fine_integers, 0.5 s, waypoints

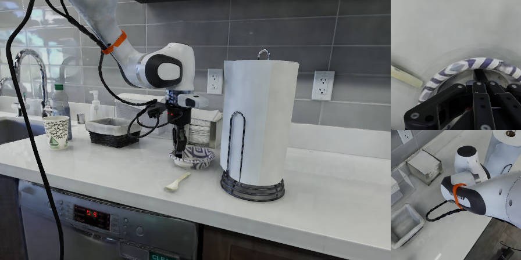R 596 -41 25, 0 0 -100, 71 71 0, 1. Camera 2 -456 290, 83 50 -23, 52 -85 3
59610,-4126,2461,-12042,-28985,29,55

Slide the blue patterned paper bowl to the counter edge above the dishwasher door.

50166,3235,3395,-16902,-26446,14,1
